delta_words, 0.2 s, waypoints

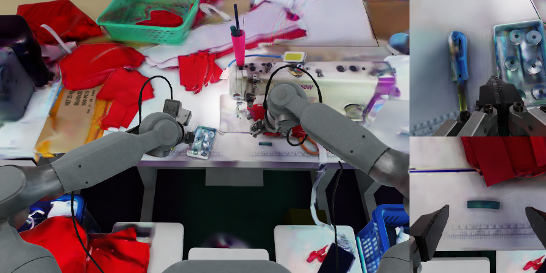R 185 944 633, 2 96 26, 100 0 -5, 81. L -78 938 628, 14 86 48, 96 0 -28, 0. Camera 990, -2 83 56, 100 2 0

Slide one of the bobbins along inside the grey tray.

R left 3 down 19 away 3 cw 2 close 23 L right 21 down 13 near 2 tipaway 0
